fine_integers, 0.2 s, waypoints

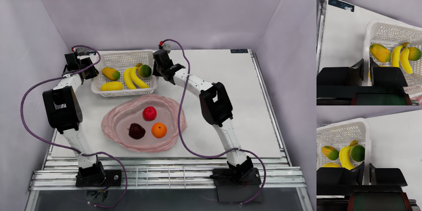R 539 47 113, 78 27 -56, 11 -95 -30, 14. L 540 377 106, 80 -11 -59, 7 -96 27, 14. Camera -181 10 958, 51 3 -86, -1 -100 -3
53884,4697,11309,-25218,551,-12536,1443,53957,37729,10623,26148,2687,12897,1415

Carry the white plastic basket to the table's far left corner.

53612,4039,8838,-25810,1112,-12311,4366,54527,37426,8993,25988,2425,12629,0
